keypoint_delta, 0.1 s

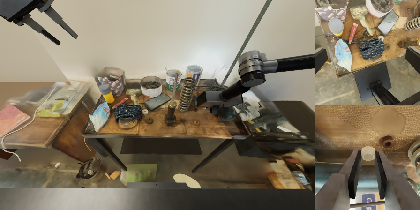R 261 436 382, -2 89 45, -100 -2 0, 13. L -292 106 379, 35 89 29, 93 -29 -24, 82. Base. Head 0 48. Camera 496, 0 74 67, 100 0 0

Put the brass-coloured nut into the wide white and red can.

R508458510466506487492503487 L500500500504499499496502501 B500500500 E500500
